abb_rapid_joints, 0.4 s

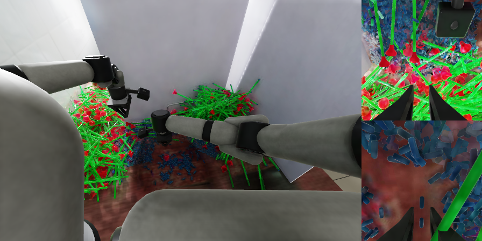R joints -36 -12 -68 -67 -40 59 -73, 472 134 19, 0 0 -100, 99 12 0, 17. L joints -59 64 -60 -105 -4 37 -74, 496 285 185, -1 0 -100, -99 -13 1, 16. Torso joints 600. Base. Camera 61 59 594, 70 0 -72, 1 -100 0
T_ROB_R: MoveAbsJ [-36.2,-11.6,-68.4,-66.6,-39.8,59.1,-72.9], vmax, fine, tool0;
T_ROB_R: g_MoveTo 17.0;
T_ROB_L: MoveAbsJ [-59.0,63.6,-59.6,-105.0,-4.2,36.9,-73.6], vmax, fine, tool0;
T_ROB_L: g_MoveTo 15.9;
Set_torso [600.0];
Set_base [0.0,0.0,0.0];

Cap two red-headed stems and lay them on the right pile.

T_ROB_R: MoveAbsJ [-35.6,-12.1,-68.2,-65.5,-40.1,58.5,-72.3], vmax, fine, tool0;
T_ROB_R: g_MoveTo 16.3;
T_ROB_L: g_MoveTo 16.4;
Set_base [-0.2,-0.3,0.0];
